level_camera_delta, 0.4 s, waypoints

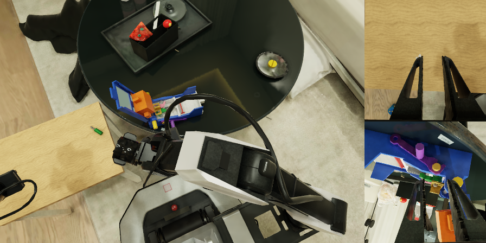R -55 660 205, 4 76 65, -93 27 -25, 22. L -450 589 61, -26 81 52, 89 0 45, 21. Camera 742, 0 94 34, 100 0 0

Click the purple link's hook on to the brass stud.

R551527502477509556499 L501500500500501500501
